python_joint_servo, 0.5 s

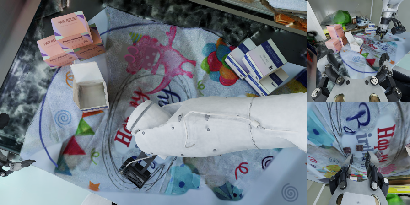R joints 9 -83 -37 -98 -43 -41 42, 296 -9 47, 0 1 -100, 55 83 1, 38. L joints 114 -41 -82 -79 84 -36 67, 270 315 124, 62 -78 6, -78 -62 0, 120. Camera 217 -8 921, 20 1 -98, 7 -100 0
right.servo_j([0.155, -1.449, -0.652, -1.709, -0.755, -0.708, 0.731])
right.gripper.move(0.038)
left.servo_j([1.991, -0.709, -1.437, -1.374, 1.471, -0.627, 1.162])
left.gripper.move(0.120)

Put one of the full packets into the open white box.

right.servo_j([0.092, -1.500, -0.715, -1.620, -0.818, -0.671, 0.662])
right.gripper.move(0.034)
